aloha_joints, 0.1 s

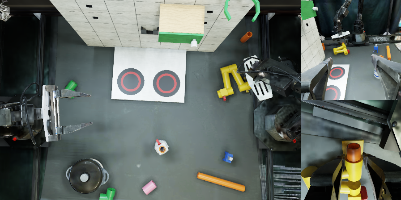R joints -48 -11 55 -5 56 120, 138 -356 35, -8 -19 -98, -96 -27 12, 28. L joints 8 -53 75 6 -23 -3, 33 178 268, 8 -100 1, -100 -8 -3, 68. Camera -2 0 949, 9 1 -100, 1 -100 -1
[0.133, -0.922, 1.304, 0.100, -0.394, -0.055, 1.00, -0.836, -0.194, 0.968, -0.088, 0.970, 2.099, 0.41]

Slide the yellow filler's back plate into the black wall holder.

[0.133, -0.922, 1.304, 0.100, -0.394, -0.055, 1.00, -0.836, -0.206, 0.962, -0.086, 0.987, 2.097, 0.00]
